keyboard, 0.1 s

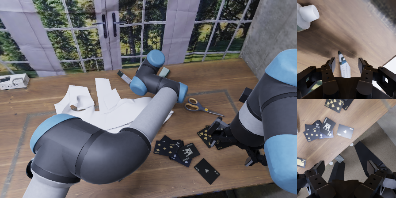R 215 471 199, -2 100 -2, 82 1 -57, 85. L -68 743 706, -35 88 33, -68 0 -73, 47. Camera 775, 0 78 63, 100 0 0

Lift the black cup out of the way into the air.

L> a4 r12 s7 q2 l1
